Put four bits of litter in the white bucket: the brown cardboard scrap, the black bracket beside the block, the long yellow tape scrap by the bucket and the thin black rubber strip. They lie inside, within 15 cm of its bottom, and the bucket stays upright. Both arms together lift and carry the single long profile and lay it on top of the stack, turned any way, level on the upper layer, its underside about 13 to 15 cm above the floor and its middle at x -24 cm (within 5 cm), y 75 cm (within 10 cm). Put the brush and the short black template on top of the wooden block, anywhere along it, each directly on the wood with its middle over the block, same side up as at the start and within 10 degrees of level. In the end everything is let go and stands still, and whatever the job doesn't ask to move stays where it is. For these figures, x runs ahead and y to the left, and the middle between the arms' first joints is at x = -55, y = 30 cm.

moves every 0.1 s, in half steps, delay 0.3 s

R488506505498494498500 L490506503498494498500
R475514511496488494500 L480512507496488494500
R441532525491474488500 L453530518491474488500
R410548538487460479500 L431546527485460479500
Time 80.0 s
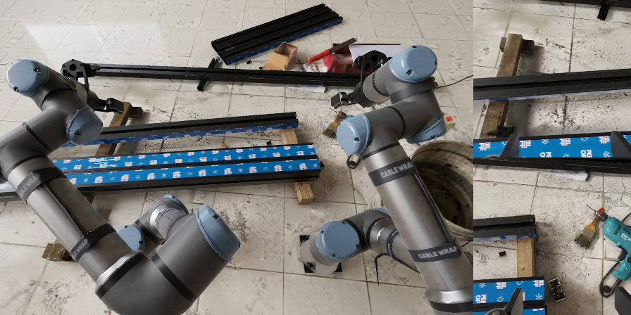C558 R586660393500589546600499503088 L392659389501588547600497503087

R373568554481442473500 L400566539481442473500
R345582564478428469500 L380578546476428469500
R324592571476418467500 L363590553474418467500
R314596577474412467500 L355596555472412467500
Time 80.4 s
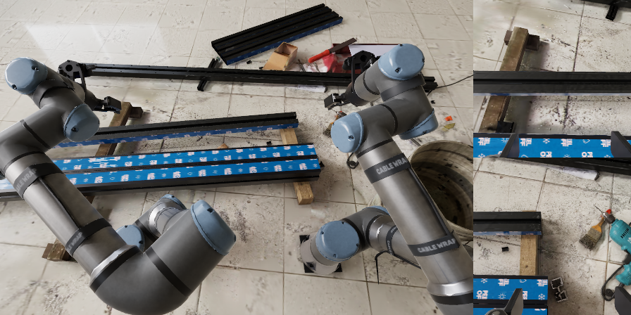C558 R580663396500590543599495512088 L388662390501590544599493513087

R308598578474410469500 L349598557472408469500
R304600580473408471500 L347600556471406471500
R302602580473406475500 L347600558471406475500
R302602580473404477500 L347600558469404476500
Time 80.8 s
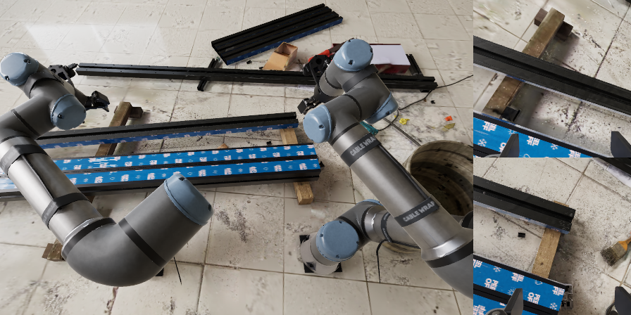C558 R561674404500594534589485544088 L372672396501594535588483544087

R302604580473404481500 L347602558471404481500
R302604580473404483500 L347602558471404483500
R302606580473404485500 L349606557471406487500
R304608580473406489500 L351608557473408489500
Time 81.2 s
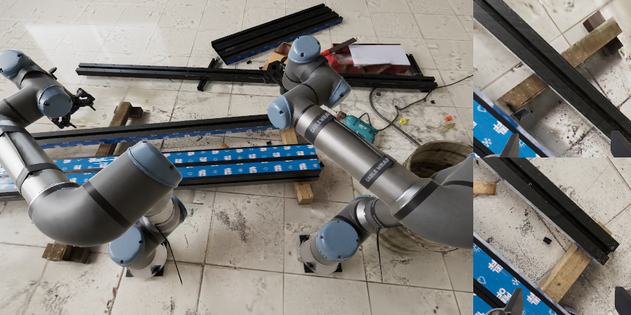C558 R537686414500597522563483576088 L354684403500597523562481577087

R308616578476414491500 L355616555474416493500
R312624577476420493500 L359622553476424495500
R330626570480434497500 L373620548480438497500
R347626562484446497500 L388618542484450497500
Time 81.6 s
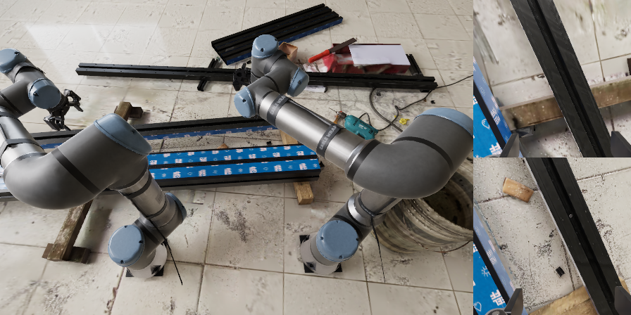C558 R514698423500599511527490596088 L336696410500599511526489596087

R379606550490462499500 L414598532490464499500
R408588537494474500500 L435580525494476500500
R441558525496484500500 L457554516496486500500
R465536514498492500500 L474534509498492500500
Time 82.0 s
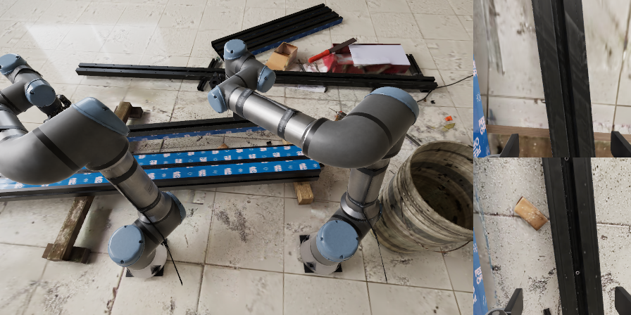C558 R493713432500600502499498600088 L321711416500600502499498600087

R482518507 L486518505
R490508503 L492510502
R494504502 L496504500
R496502502 L496502500
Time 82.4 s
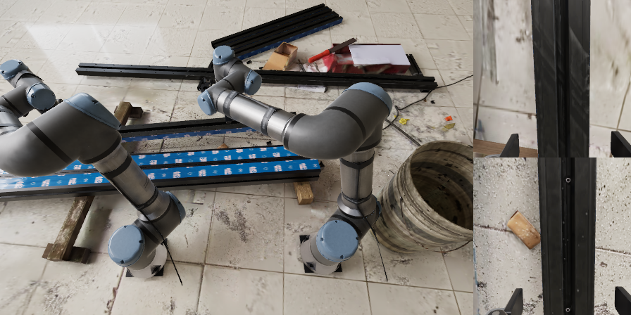C558 R485721436501600500490500600088 L315718419501600500491500600087

hold
hold
hold
hold
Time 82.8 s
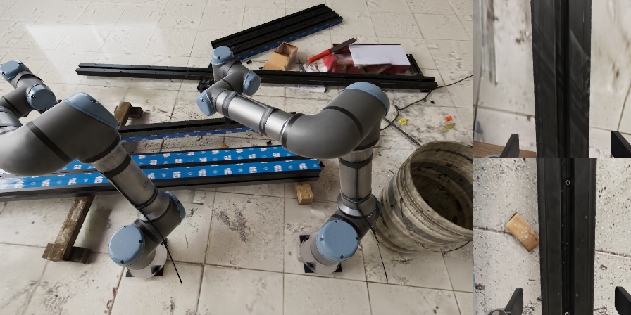C558 R484722436501600500490500599088 L314719419501600500490500600087

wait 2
R500508500 L502508500
R500514500 L502516500
R502536502 L502536502
R502554502 L504554500
R504574502 L504572500
R504586502 L504586500
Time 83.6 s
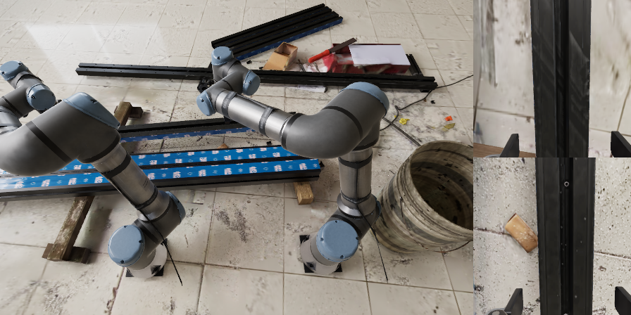C558 R484722436500600500490500599088 L314719419500600500490500600087

R504586502 L504586500
R504584502 L504584500
R504568500 L504568500
R504554500 L504554500
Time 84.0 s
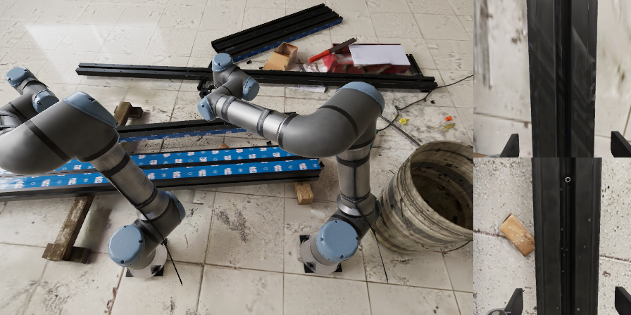C558 R484730436500600500490500599088 L314727419500600500490500599087

R504534500500500500460 L504532500500500500460
R504518500500500500460 L504516500500500500460
R504508500500500500460 L504508500500500500460
R504504500 L504504500
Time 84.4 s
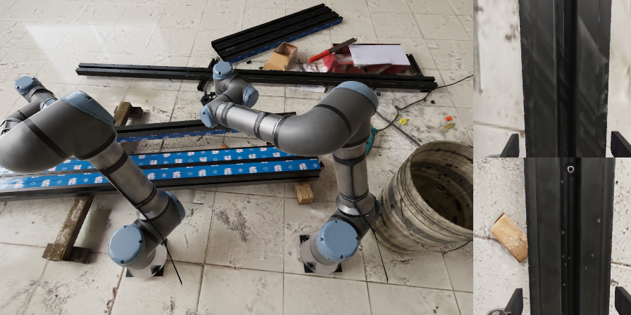C558 R484738436500600500490500599088 L314735419500600500490500599087

R504502500500500500460 L502502500498500500460
R504502500500500500460 L502502500498500500460
R504502500500500500460 L502502500498500500460
R504502500500500500460 L502502500500500500460
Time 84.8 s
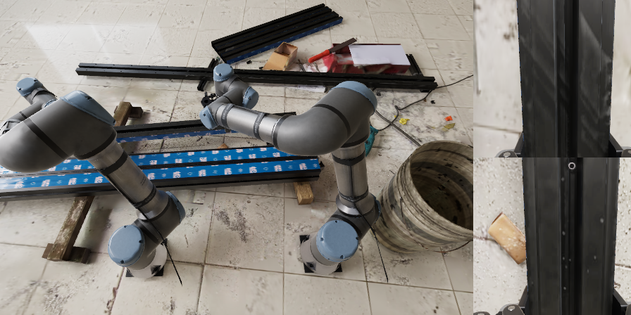C558 R484740436500600500489500599071 L314737419500600501490499599070

R504500498 L502502498
R504500498 L502502498
hold
R504490498 L504492498
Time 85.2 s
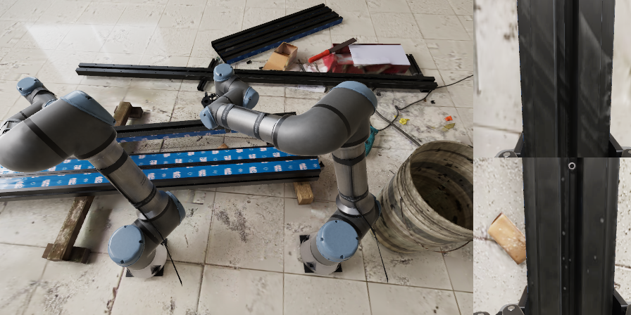C558 R484740437500600500489500599071 L314737419500600500490500599071

R504480498 L504482498
R504450498 L502454498
R502420500 L502426500
R498386494 L498390496
R499364484 L499368490
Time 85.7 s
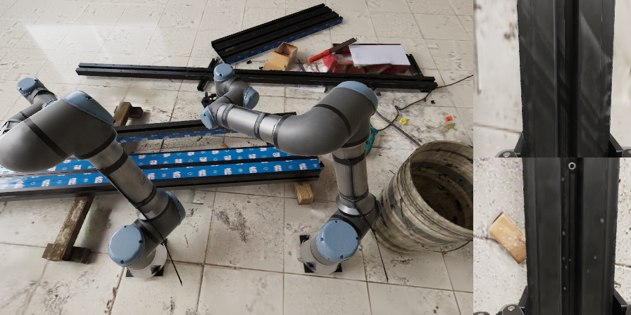C558 R484739436500600500489500599071 L314737419500600500490500599071

R500364456 L498366464
R500372428 L499370440
R500400390 L499396404500502500490
R501426360500502500490 L498420376
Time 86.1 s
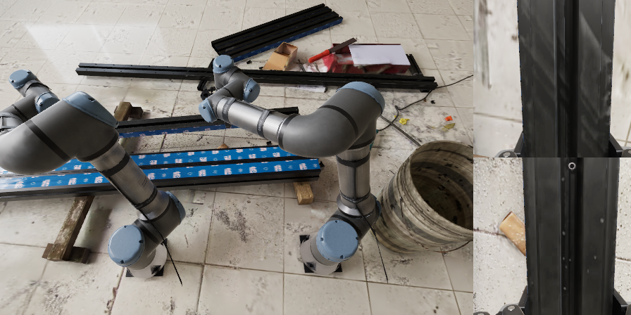C558 R484728436500600500489500599071 L315726418500600500490500599071

R502456334 L500450350
R503474320 L502470334
R503488312500504500490 L503484324500504500490
R504494308 L503492320
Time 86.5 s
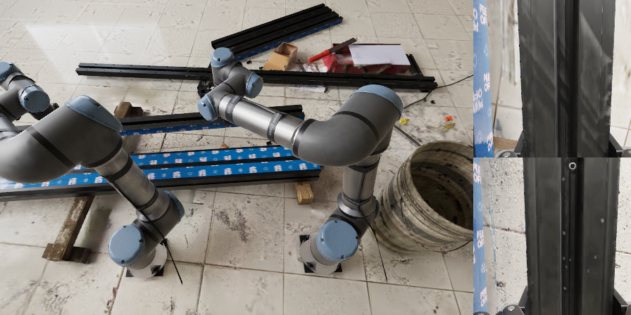C558 R484716424500600500490500599071 L314713408500600500491500600071

R503506316 L503506330
R505516326 L502516340
R503530356 L503532370
R504542382500504500490 L501542396
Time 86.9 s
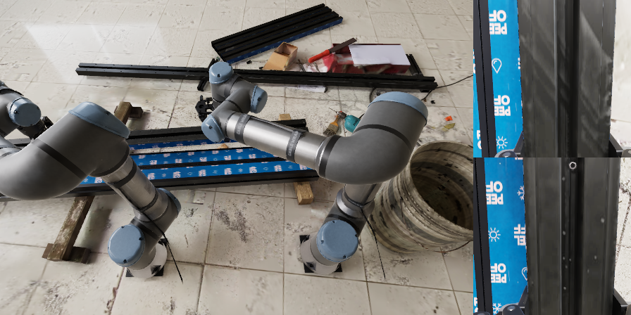C558 R484714402500600500491500600071 L314711388501600500491500600071

R502544420 L500544430
R501544448 L500542456
R502534470 L499532474
R501526484 L499522486
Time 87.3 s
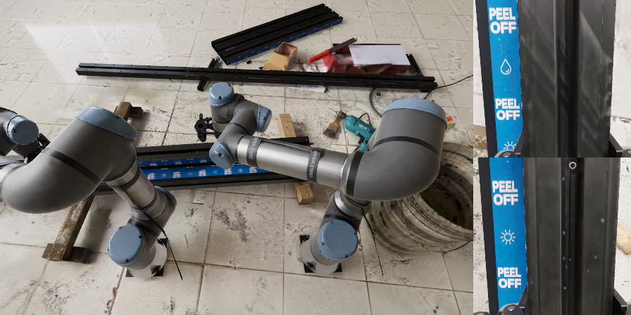C558 R485717384500600500492500600071 L315714371501600500492500600071

R500514492 L498512494
R500508496 L498506496
hold
hold
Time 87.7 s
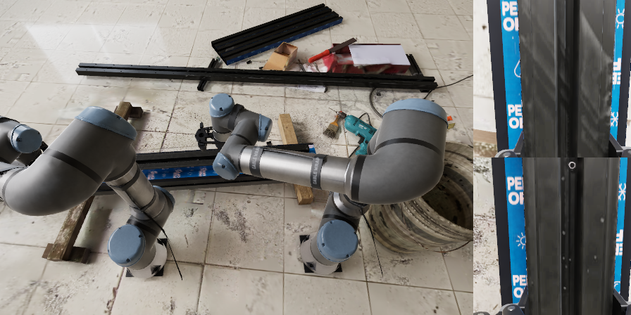C558 R485722379501600500493500600071 L315719367501600500493500600071

hold
hold
R500500498500500500517 L500500498500502500517
R500500498500500500517 L500500498500502500517
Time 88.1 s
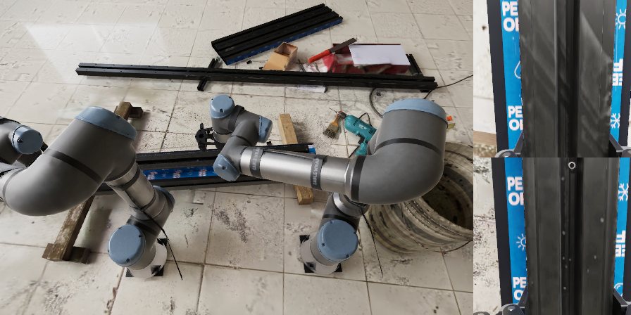C558 R485722379500600500493500600071 L315719367500600500493500600071

R500486498500500500517 L500488498500502500517
R500472500500500500517 L500476498500502500517
R500444506500510500515 L500444498500500500517
R495420516500522500500 L498414500
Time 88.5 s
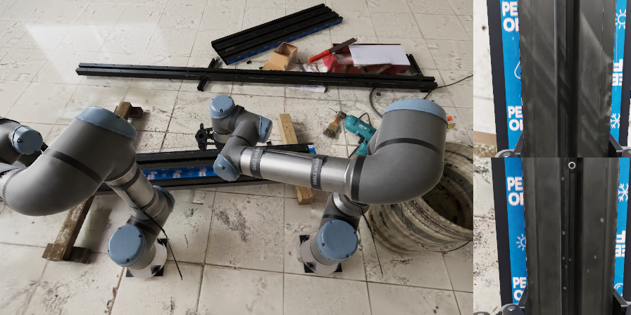C558 R485722379500600500493500600071 L315719367500600500493500600071

R494416532500548500495 L500380500
R492418548500570500495 L500354500
R489446562500598500491 L500348500
R486474573500616500492 L500348500
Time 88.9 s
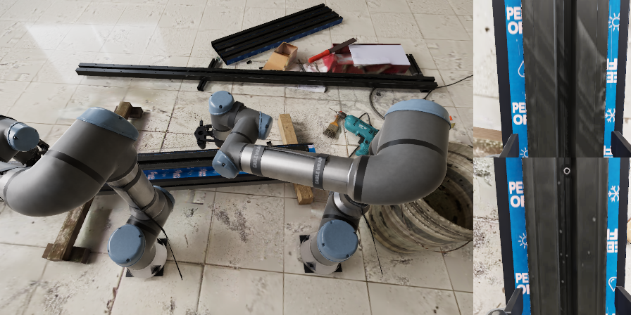C558 R485717379500600500496500600087 L315714367501600500493500600088

R484500579500630500488 L502374500
R482518581500638500490 L502398500
R482532581500642500488 L502432500
R480540581500644500490 L502458500
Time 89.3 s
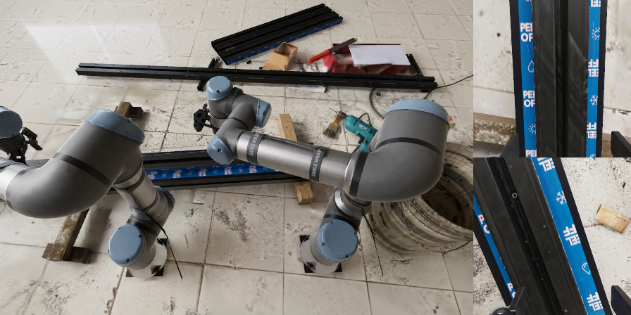C558 R483710386500600500532500595081 L314697367501600500493500600088

R480550579500646500488 L502476500
R480558577500646500491 L502486500
R480568575500646500488 L502492500
R480574571500646500490
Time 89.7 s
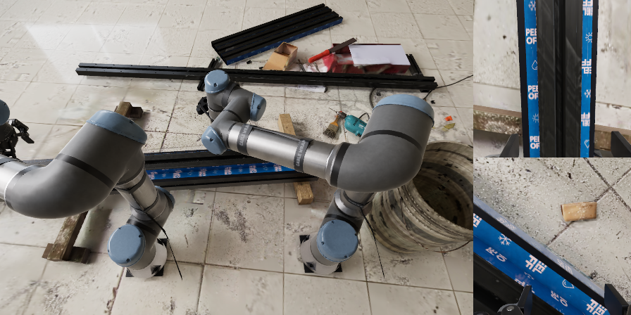C558 R481714396500600500579500561071 L314688367501600500493500600088

R479584569500646500488
R479594567500644500490
R479600559500634500489 L500504500
R481602553500624500491 L500504500
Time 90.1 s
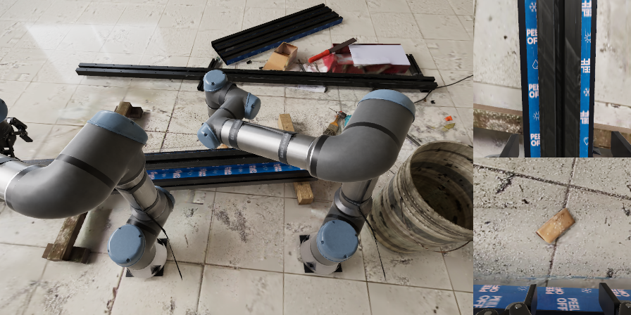C558 R479721405500600499600500505062 L315686367500600500493500600088

R486590541500598500493 L500504500
R488578531502574500495 L500504500
R493554522502548500500
R495534512500528500500
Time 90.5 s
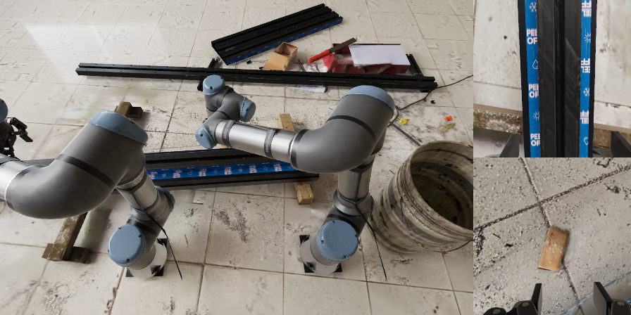C558 R476733412500600499587500450053 L315686367500600500493500600088

R500518506500516500500
R500508504500508500500
R500504502
hold
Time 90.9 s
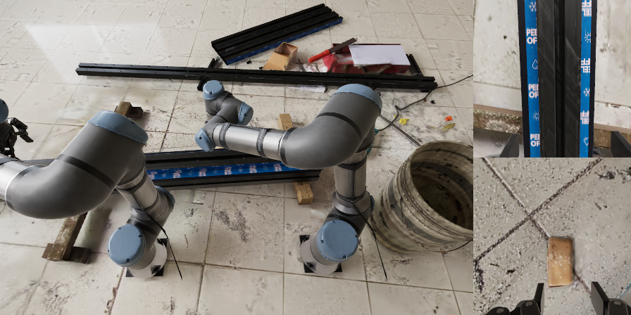C558 R475740415500600500572500431049 L315687367500600500493500600088

hold
hold
hold
hold
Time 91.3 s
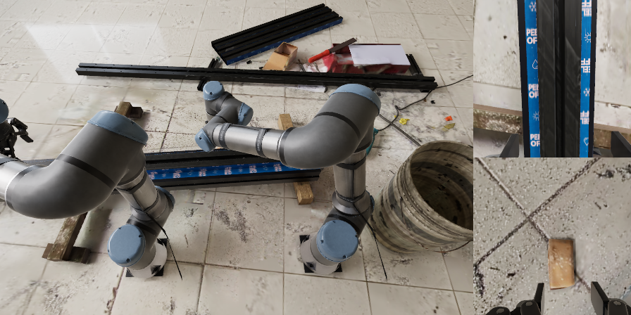C558 R475741415500600500570500429049 L315687367500600500493500600088

R500510500
R500520502500496500500
R500544504
R502566506500492500500
R502584508500492500500
R502594508500492500500
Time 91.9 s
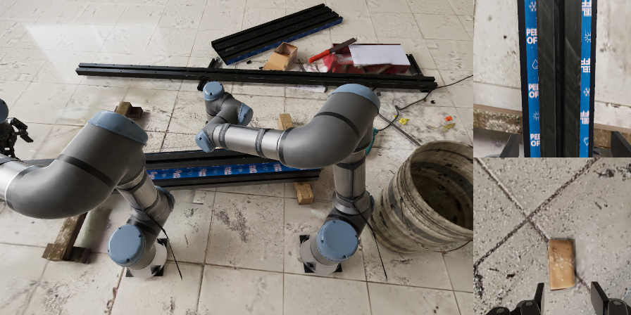C558 R475742415500600500570500429049 L315687367500600500493500600088

R502584506
R500570504
R500548502
R500530500
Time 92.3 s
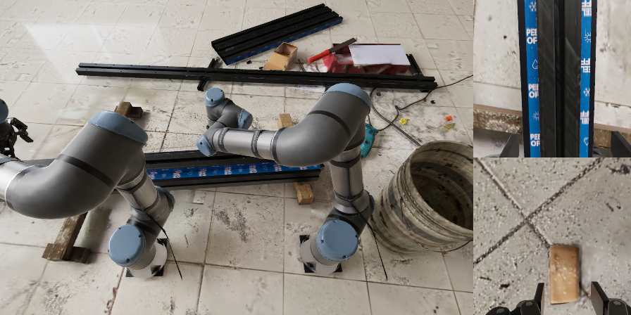C558 R475751416500600500572500431049 L315687367500600500493500600088

R500518500
R500510500
R500504500
hold
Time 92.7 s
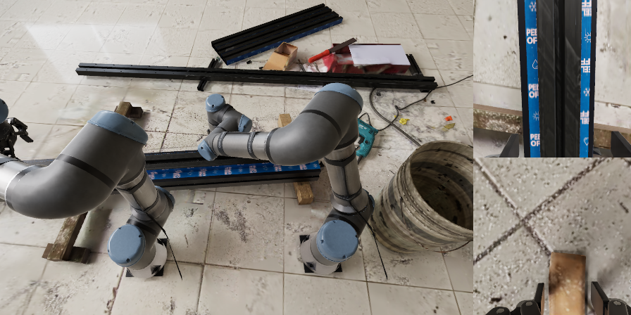C558 R475758416500600500573500432049 L315687367500600500493500600088

hold
hold
R500500500500500500460
R500500500500500500460
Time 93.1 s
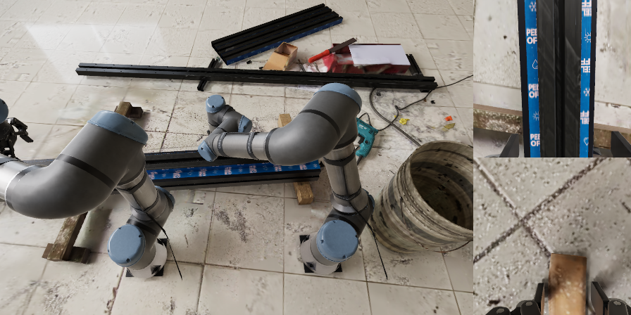C558 R475759416500600500573500432049 L315687367500600500493500600088

R500500500500500500460
hold
R500500500500500500460
R500500500500500500464
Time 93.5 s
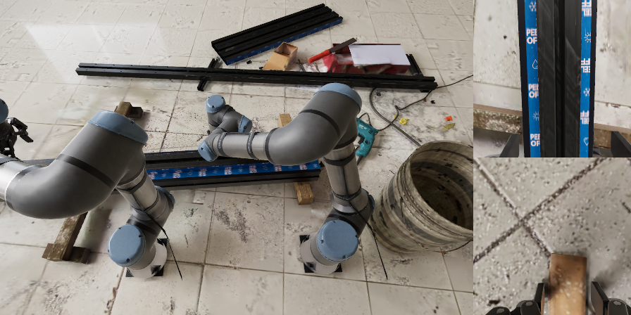C558 R475759416500600500573500432044 L315687367500600500493500600088

R500500500500500500464
R500500500500500500464
hold
hold
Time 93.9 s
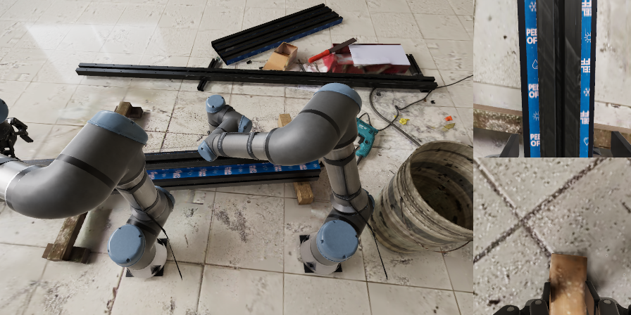C558 R475759416500600500573500432036 L315687367500600500493500600088

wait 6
R502486500
R506474500
R522438499
R536404500500498500490
R564370501500494502490
R590348501500490502490
R620338502500488502490
R646338499500484502490
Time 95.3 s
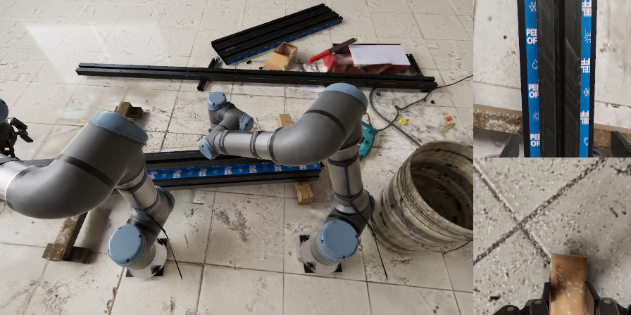C558 R478753416500600500574499432036 L315687367500600500493500600088

R666344500500482504490
R682350499498482504490
R690356500498480504490
R696360498498480504490
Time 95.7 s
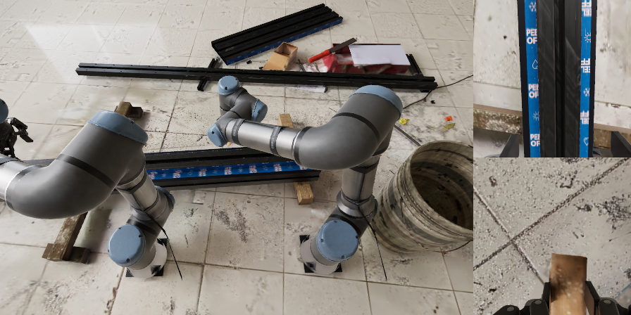C558 R491735417500600499577500436036 L315687367500600500493500600087

R700362498500478504490
R700364498500478504490
R700364496500478504490
R701364494500478504490
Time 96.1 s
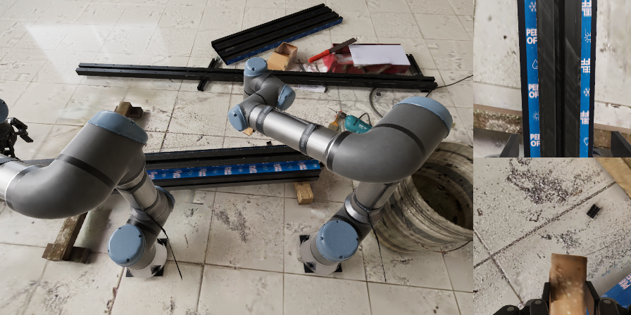C558 R513718417498600498582501442036 L315687367500600500493500600087

R703364486500478504490
R703366480500478506490
R704370468500476506490
R702374458500476506490
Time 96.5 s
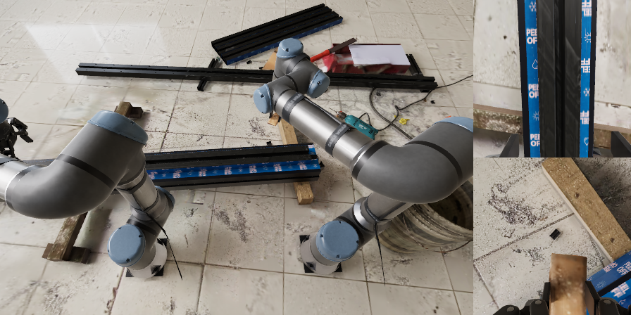C558 R537702417497600498587502450036 L315687367500600500493500600087

R701380442500474506490
R700384430500474506490
R699390414500472506490
R695396402500472506490
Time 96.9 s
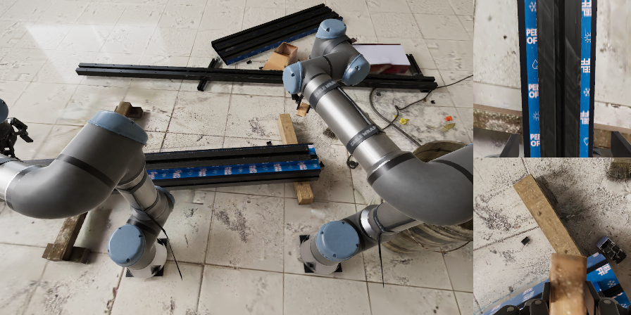C558 R562686414495600497591503459036 L315687367500600500493500600087

R690406385500472506490
R685412371502472506490
R677424357502472506490
R670430344502470506490
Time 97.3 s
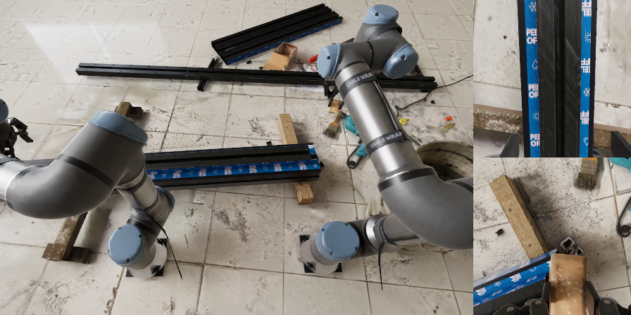C558 R586673405493600496595506469036 L315687367500600500493500600087

R661442332502470506490
R655448322502470506490
R646458311502470506490
R638466305502472506490
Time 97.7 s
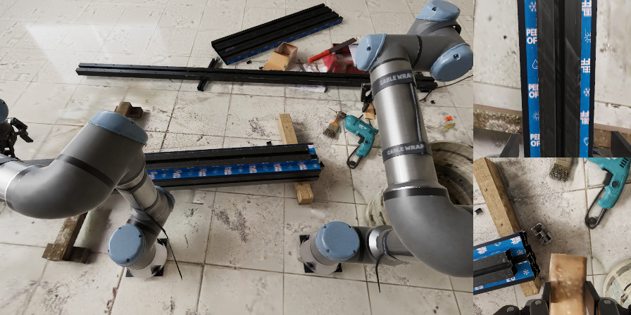C558 R608664389491599495598508481036 L315687367500600500493500600087

R628474298502472506490
R622480294502472506490
R617494290502472508490
R613506289500472508490
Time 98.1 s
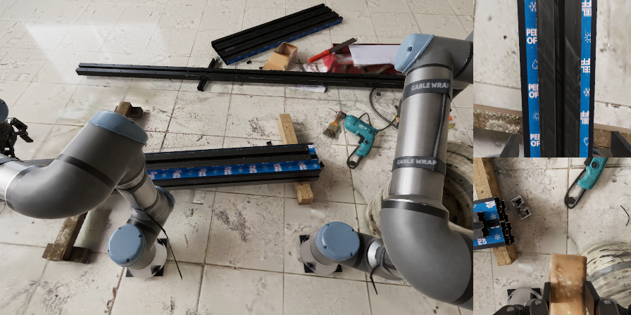C558 R627659367489599494599511493036 L315687367500600500493500600087

R602536295499474510490
R594562302499476510490
R577604324497480514490
R564638345495484514490
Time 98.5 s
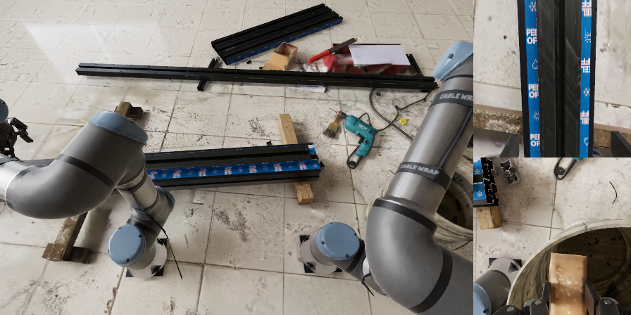C558 R642658343486599493599514504036 L315687367500600500493500600087

R546674376495488516490
R531698401493492518490
R518702427493496516490
R509696444493498516490
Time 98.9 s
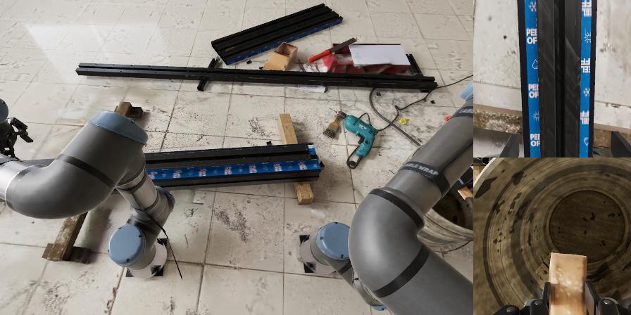C558 R652669321482598490597519513036 L315687367500600500493500600087

R502662460493498512490
R500628470496500510490
R499584482498500506490
R499550488
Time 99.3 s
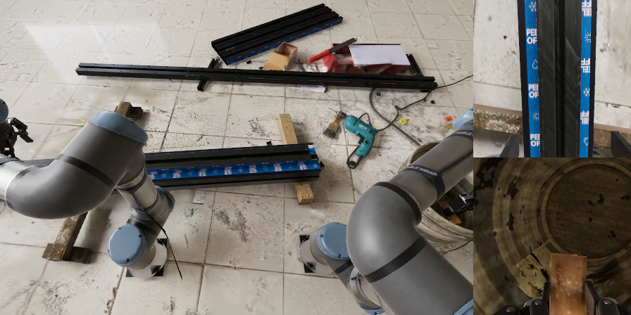C558 R655692311475596487595526515036 L315687367500600500493500600087

R500526494
R500512496
R500506498
hold
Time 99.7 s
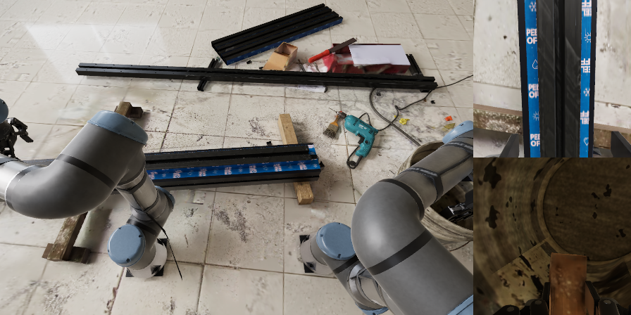C558 R655705308472595486595529514036 L315687367500600500493500600087

hold
hold
hold
hold
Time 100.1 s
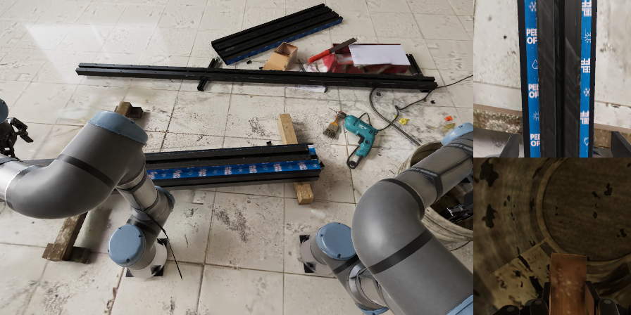C558 R655706308472595486594530514036 L315687367500600500493500600087

R502508502
R502516502498498502490
R504544502
R504570502
R504602500
R502624498498500504490
R502630498
R500628496
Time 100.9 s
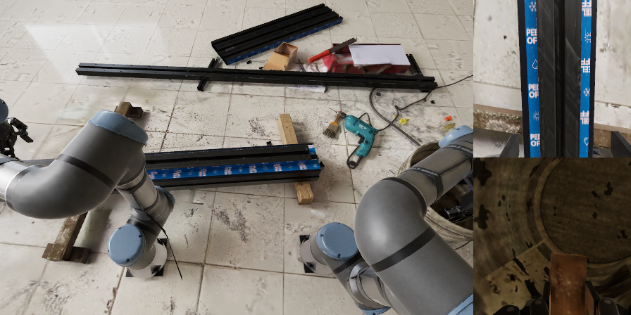C558 R655710308472595485594530514036 L315687367500600500493500600087

R500614496
R498600498
R498582498
R498570498
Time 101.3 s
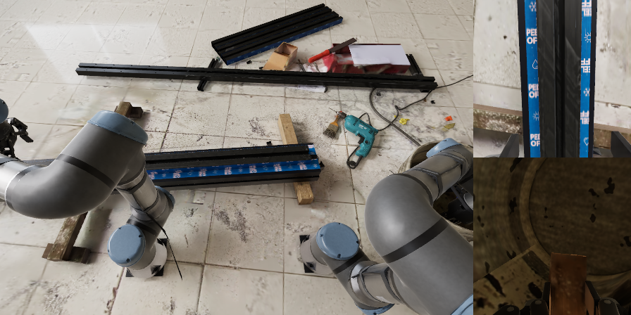C558 R656725308471594485594532514036 L315687367500600500493500600087

R500554500
R500540500
R500526500
R500516500
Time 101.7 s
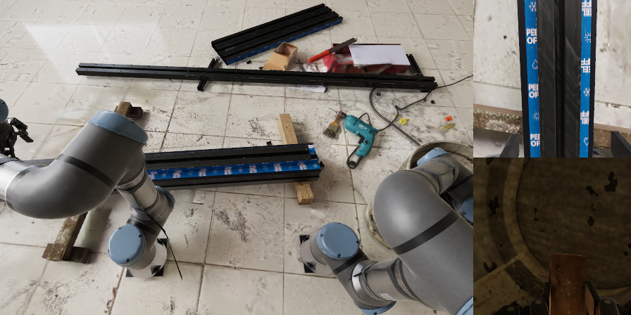C558 R655736308470594485594532514036 L315687367500600500493500600087

R500508500
R500504500
hold
hold
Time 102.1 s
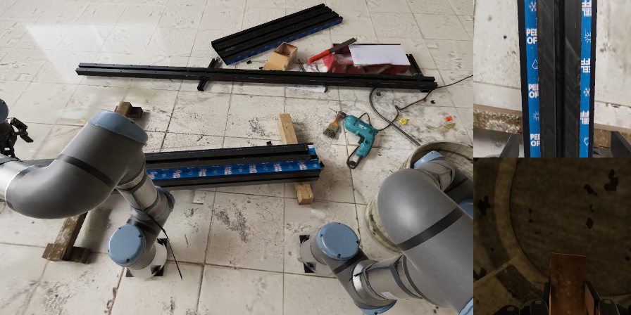C558 R655740308470594485594532514036 L315687367500600500493500600087

hold
hold
R500498500500500500518
R500498500500500500518
R500498500500500500518
